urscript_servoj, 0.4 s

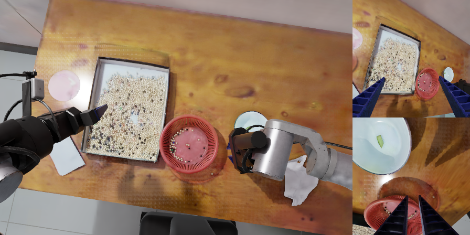R joints -60 -51 68 -116 -64 74 61, 292 -88 71, 5 11 -99, -96 -27 -7, 21. L joints 2 55 35 -135 80 88 45, 345 295 283, 57 -33 -75, 15 -86 49, 103. Camera 221 70 1002, 17 2 -98, 10 -100 0
servoj([-1.0465, -0.8962, 1.1794, -2.0198, -1.1127, 1.2895, 1.0662]) # right
rq_move(202) # right
servoj([0.0286, 0.9649, 0.6023, -2.3587, 1.4027, 1.5338, 0.7905]) # left
rq_move(2) # left

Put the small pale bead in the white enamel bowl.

servoj([-0.8241, -0.9634, 1.2757, -2.1125, -0.9418, 0.9495, 1.3330]) # right
rq_move(201) # right
rq_move(1) # left
